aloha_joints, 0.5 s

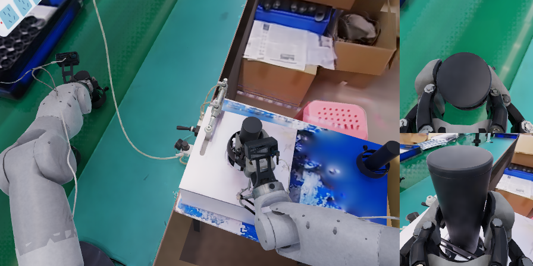R joints 34 -74 -48 -120 60 35 -54, 499 43 277, 87 50 0, 50 -87 0, 53. L joints 168 51 -96 -46 -75 0 -1, 636 658 131, 73 42 -54, 49 -87 -1, 52. Camera 116 56 911, 48 15 -87, 30 -95 0
[2.933, 0.898, -1.668, -0.798, -1.303, 0.001, -0.018, 0.41, 0.600, -1.300, -0.829, -2.089, 1.040, 0.612, -0.945, 0.42]

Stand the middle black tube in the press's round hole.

[2.925, 0.896, -1.667, -0.809, -1.304, -0.001, -0.016, 0.68, 0.500, -1.327, -0.870, -2.060, 1.020, 0.612, -1.033, 0.09]
